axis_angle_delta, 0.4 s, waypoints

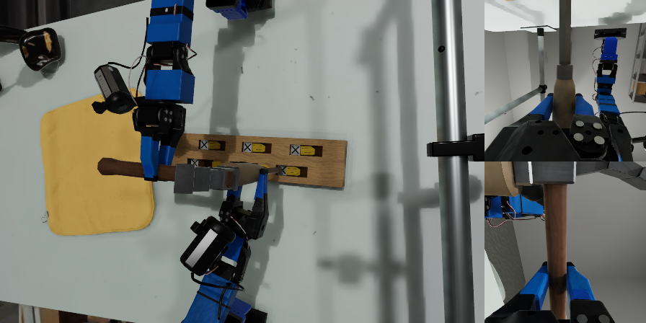R 16 4 298, 5 100 3, 3 -3 100, 16. L -74 12 176, -26 -96 -5, 96 -26 -2, 29. Camera -273 -21 699, 38 2 -93, -92 -3 -38

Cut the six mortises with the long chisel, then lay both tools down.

right position: 0.3 -0.5 1.9; rotation: -0.69 0.73 0.01 5.0; gripper: 0.0
left position: -0.2 0.0 0.5; rotation: 0.96 -0.27 0.02 0.2; gripper: 0.0
